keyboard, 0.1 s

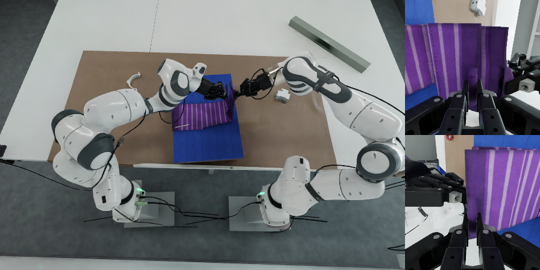R 174 886 602, -84 51 -17, 51 86 7, 12. L 119 913 606, 82 57 -4, 57 -82 4, 12. Camera 1182, 1 92 40, 100 -1 0

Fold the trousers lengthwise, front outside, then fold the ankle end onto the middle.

R> a11 f2 s1 l1 x11 L> a9 f5 s1 x12
